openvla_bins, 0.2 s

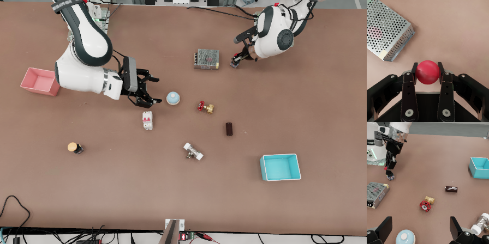R -92 -122 878, 82 7 58, 14 94 -31, 88. L 270 -327 1136, -26 -9 96, 84 -52 18, 39. Camera 1041, 1 -31 -95

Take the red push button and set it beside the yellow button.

128 128 128 128 128 128 255 128 125 120 128 128 128 1
